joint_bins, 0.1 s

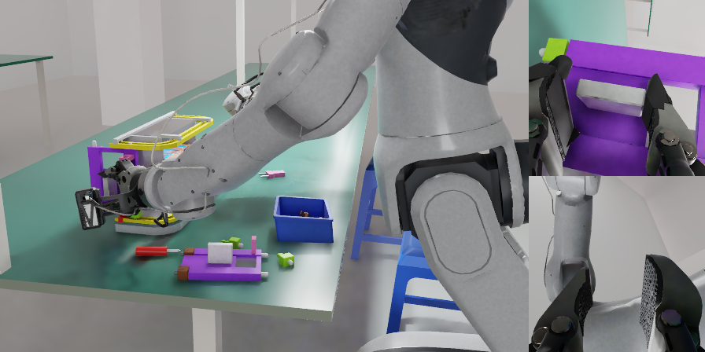R joints -44 -61 17 -74 64 19 72, 252 61 217, -45 89 6, -62 -27 -74, 32. L joints 55 -54 -26 -67 -50 -22 4, 546 185 100, 87 -43 -23, 21 -10 97, 44. Camera -28 1159 452, 25 -92 -29, -97 -26 0

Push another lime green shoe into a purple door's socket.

128 128 128 128 128 128 128 71 129 129 128 126 128 128 129 0
